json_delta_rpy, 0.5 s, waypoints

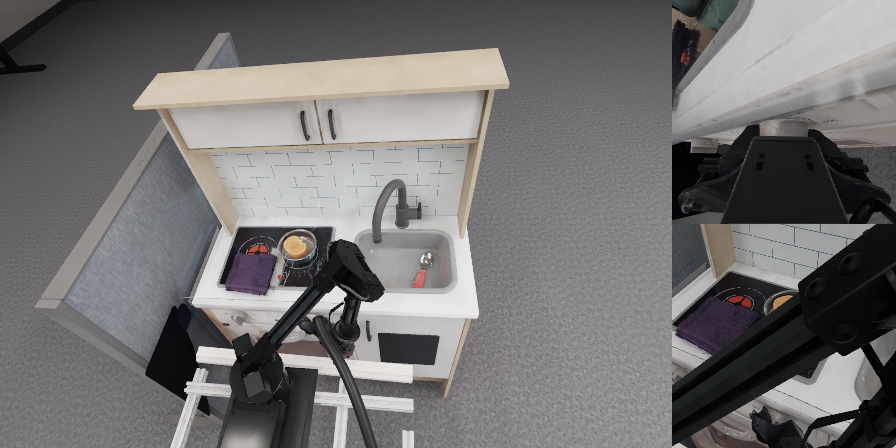R 174 -35 -61, 57 60 -57, 3 -70 -71, 41. Camera -192 -258 764, 62 19 -76, 14 -98 -13

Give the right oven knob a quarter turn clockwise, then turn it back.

{"arm": {"position": {"x": 0.0, "y": 0.0, "z": -1.7}, "rotation": {"roll": 0.2, "pitch": 0.1, "yaw": 0.0}, "grip": 1.00}}
